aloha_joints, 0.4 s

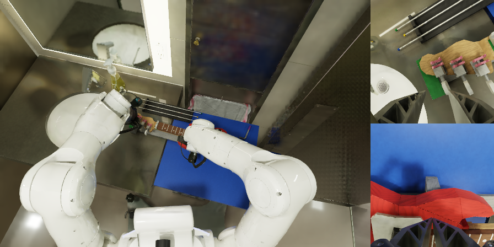R joints -115 80 115 -117 25 -14 31, 412 -98 119, 28 2 -96, 23 97 9, 0. L joints -64 -89 84 -96 -132 28 -24, 523 167 170, 37 -3 -93, -65 -72 -24, 28. Camera 40 -39 1083, 44 -2 -90, -2 -100 1
[-1.121, -1.560, 1.472, -1.678, -2.301, 0.485, -0.415, 0.32, -2.016, 1.393, 2.001, -2.037, 0.436, -0.244, 0.541, 0.00]

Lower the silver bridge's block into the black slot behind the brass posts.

[-1.121, -1.560, 1.471, -1.676, -2.299, 0.487, -0.416, 0.34, -2.008, 1.430, 2.016, -2.132, 0.457, -0.104, 0.587, 0.00]
